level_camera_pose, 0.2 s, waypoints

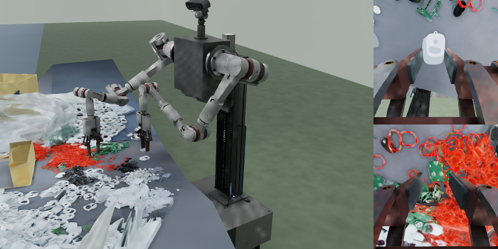R -488 828 1846, 0 100 0, -78 0 -62, 41. L -219 809 1860, 1 100 0, -61 1 79, 34. Base. Camera 872, 0 34 94, 100 0 0
R378707711500600500422500438041 L445702715501600500439501579034 B500500500

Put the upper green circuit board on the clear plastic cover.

R378707711500600500422500438040 L445704715500600500438501579030
